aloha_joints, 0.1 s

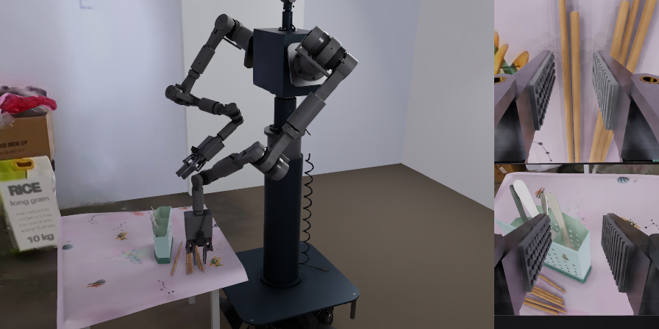R joints -56 92 -4 -106 -29 99 107, 387 -118 270, 81 20 -55, 18 -98 -9, 36. L joints 44 100 -15 -47 -54 54 -148, 401 140 28, -2 -9 -100, 99 -15 0, 27. Torso joints 77. Base. Head 0 60. Camera 817 1650 967, -35 -87 -34, -93 37 0
[0.767, 1.741, -0.253, -0.826, -0.944, 0.938, -2.577, 0.33, -0.980, 1.609, -0.074, -1.854, -0.509, 1.722, 1.869, 0.45, 0.077, 0.000, 0.000, 0.000, 0.000, 1.046]

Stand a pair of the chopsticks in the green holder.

[0.769, 1.752, -0.250, -0.802, -0.945, 0.925, -2.574, 0.34, -0.980, 1.609, -0.074, -1.854, -0.509, 1.722, 1.869, 0.47, 0.077, 0.000, 0.000, -0.001, 0.000, 1.044]
